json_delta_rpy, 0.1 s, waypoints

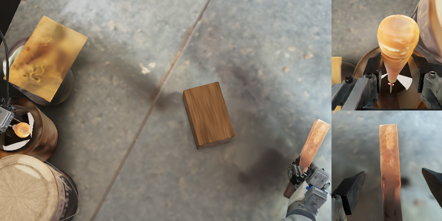R 418 -363 85, 75 -16 -64, -20 -98 0, 76. L 227 431 276, -5 -42 -90, -99 12 1, 32. Camera 136 3 1329, 24 8 -97, 31 -95 0

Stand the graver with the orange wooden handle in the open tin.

{"right": {"position": {"x": -0.2, "y": 0.1, "z": -0.2}, "rotation": {"roll": 0.5, "pitch": -0.5, "yaw": 0.4}, "grip": 0.76}, "left": {"position": {"x": -1.9, "y": 17.5, "z": -48.0}, "rotation": {"roll": 0.3, "pitch": 0.6, "yaw": -0.2}, "grip": 0.00}}
